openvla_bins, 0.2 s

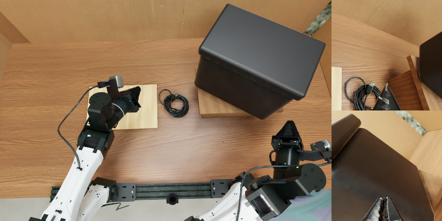R 366 43 613, 34 -84 43, 55 55 63, 0. L -99 -73 735, 50 -64 59, 75 -3 -66, 0. Camera 757, -2 -34 -94

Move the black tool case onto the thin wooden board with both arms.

138 122 121 131 111 133 0 142 113 124 118 146 130 0
